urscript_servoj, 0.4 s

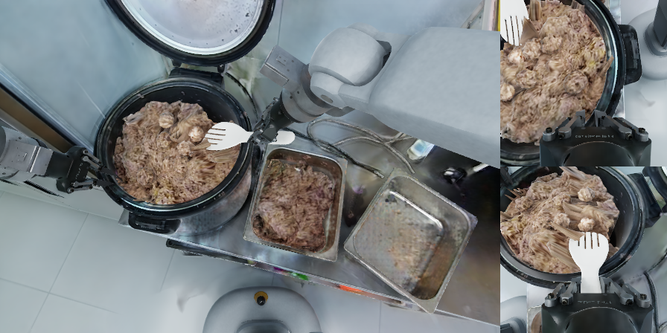R joints -99 -81 64 95 124 -31 -28, 494 35 340, 20 41 -89, 90 -44 0, 31. L joints 73 30 -29 -102 -40 -9 67, 416 357 294, 15 -31 -94, -93 27 -24, 16. Camera 180 52 876, 40 -1 -91, -4 -100 0
servoj([-1.7345, -1.4175, 1.1093, 1.6630, 2.1587, -0.5337, -0.4908]) # right
rq_move(178) # right
servoj([1.2717, 0.5219, -0.4976, -1.7759, -0.7051, -0.1603, 1.1621]) # left
rq_move(214) # left

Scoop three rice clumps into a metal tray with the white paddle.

servoj([-1.7481, -1.4230, 1.1108, 1.6635, 2.1621, -0.5247, -0.4793]) # right
rq_move(255) # right
servoj([1.2737, 0.5186, -0.4922, -1.7787, -0.7034, -0.1582, 1.1605]) # left
rq_move(215) # left
